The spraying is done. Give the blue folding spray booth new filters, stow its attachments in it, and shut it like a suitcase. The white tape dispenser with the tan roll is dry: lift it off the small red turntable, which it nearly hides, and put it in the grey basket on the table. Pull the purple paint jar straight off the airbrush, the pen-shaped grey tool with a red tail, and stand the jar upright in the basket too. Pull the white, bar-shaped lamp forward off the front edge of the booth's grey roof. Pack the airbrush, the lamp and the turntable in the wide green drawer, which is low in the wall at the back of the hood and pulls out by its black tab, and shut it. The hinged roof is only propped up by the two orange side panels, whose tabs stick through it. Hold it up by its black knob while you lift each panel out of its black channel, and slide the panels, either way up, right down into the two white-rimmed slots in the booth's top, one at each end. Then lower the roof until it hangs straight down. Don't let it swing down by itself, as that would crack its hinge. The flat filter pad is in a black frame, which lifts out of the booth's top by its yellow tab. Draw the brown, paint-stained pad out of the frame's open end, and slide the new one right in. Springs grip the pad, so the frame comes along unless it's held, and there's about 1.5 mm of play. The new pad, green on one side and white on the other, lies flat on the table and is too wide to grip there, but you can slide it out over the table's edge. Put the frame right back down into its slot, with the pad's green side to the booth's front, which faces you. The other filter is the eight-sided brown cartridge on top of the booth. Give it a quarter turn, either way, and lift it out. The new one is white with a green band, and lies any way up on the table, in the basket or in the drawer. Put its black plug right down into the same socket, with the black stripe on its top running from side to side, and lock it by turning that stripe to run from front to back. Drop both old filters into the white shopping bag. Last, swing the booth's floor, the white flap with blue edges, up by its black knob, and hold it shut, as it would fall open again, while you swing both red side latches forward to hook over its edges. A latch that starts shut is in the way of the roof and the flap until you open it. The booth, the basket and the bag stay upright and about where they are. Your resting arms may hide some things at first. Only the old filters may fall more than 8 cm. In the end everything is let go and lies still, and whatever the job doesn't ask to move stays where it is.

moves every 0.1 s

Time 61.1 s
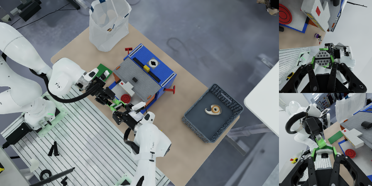C574 R471740302429525566568549555059e496664159 L473740299575542449553416510056e328685368

R500500500500500500520
R499500500500500500513
L501500502
hold
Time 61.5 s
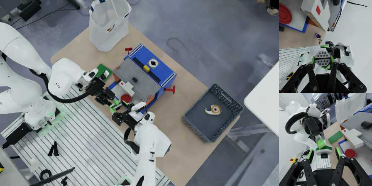C574 R471740302429525566568549555076e496664159 L473740299575542449553416510056e328685368

hold
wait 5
R511497490
R522493480
R521492479
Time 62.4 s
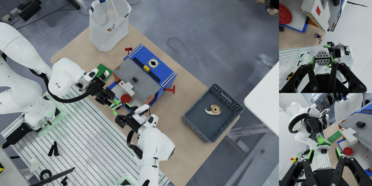C574 R476738298430524567568548555076e497665154 L473740300575542449553416510056e327684367

R514497483500496496500 L495491507502500500490
R510504487500493490500 L490483514503501501490
R512503488501491488500 L499487523508502504490
R510503489501490488500 L512497526513502507490
